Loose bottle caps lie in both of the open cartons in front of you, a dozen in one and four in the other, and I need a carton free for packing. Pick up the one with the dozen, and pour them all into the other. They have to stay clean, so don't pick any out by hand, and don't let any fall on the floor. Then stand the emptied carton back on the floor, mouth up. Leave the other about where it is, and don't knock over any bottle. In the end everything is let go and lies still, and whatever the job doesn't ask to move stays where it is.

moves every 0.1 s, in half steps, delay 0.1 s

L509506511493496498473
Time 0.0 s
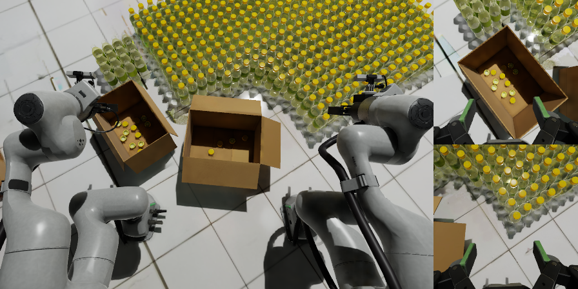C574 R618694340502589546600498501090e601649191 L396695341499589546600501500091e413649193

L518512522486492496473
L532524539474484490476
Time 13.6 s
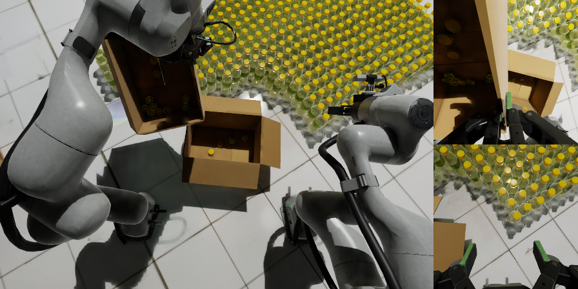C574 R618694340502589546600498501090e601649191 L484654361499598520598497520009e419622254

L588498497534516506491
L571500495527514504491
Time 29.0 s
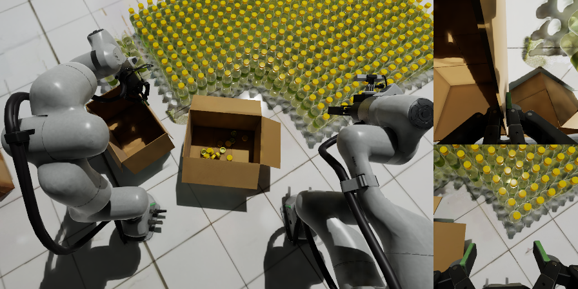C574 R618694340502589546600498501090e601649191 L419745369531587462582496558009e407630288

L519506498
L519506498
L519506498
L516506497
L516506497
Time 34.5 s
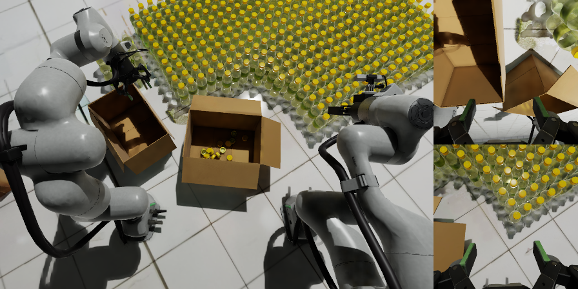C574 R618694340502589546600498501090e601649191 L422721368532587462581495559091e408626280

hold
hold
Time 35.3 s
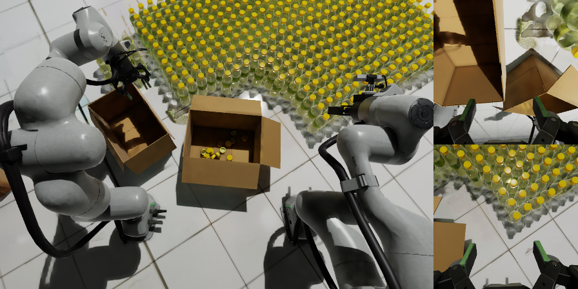C574 R618694340502589546600498501090e601649191 L421721368532587462581496559091e408627280

hold
hold
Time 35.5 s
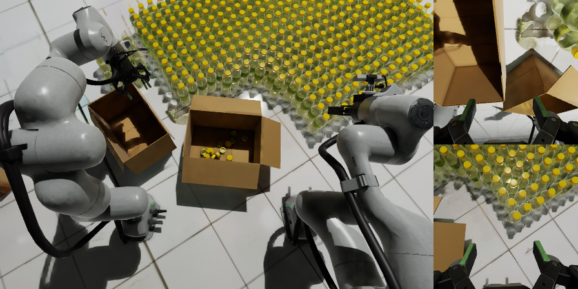C574 R618694340502589546600498501090e601649191 L421721368532587462581496559091e408627281

hold
hold
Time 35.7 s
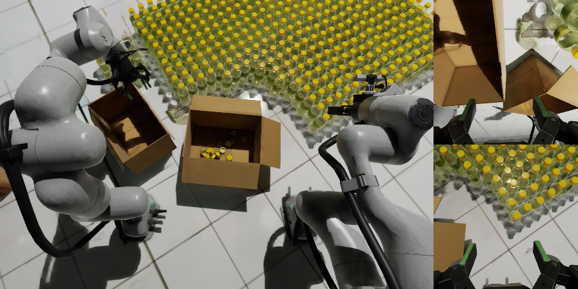C574 R618694340502589546600498501090e601649191 L421721369532587461581496559091e408627281

hold
hold
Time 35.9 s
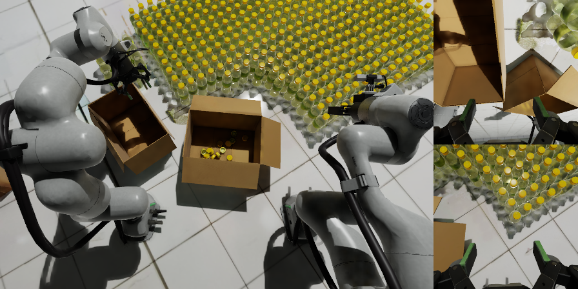C574 R618694340502589546600498501090e601649191 L421721369532587461581496559091e408627281

done
